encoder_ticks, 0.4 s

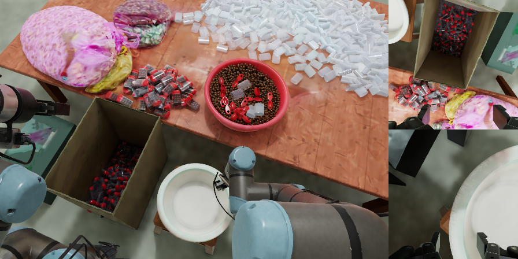R joints 91 -78 146 -158 -90 -25, 333 -166 -45, 0 0 -100, -44 90 0, 56. L joints 72 -125 113 -103 -83 -16, 377 357 407, 45 -1 -89, 0 100 -1, 87. Camera 51 -22 1014, 44 1 -90, 6 -100 2
3086,1158,3705,256,1021,1767,56,2868,623,3329,875,1109,1864,87

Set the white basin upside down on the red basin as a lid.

3086,1242,3714,165,1021,1767,56,2868,623,3329,875,1109,1864,88
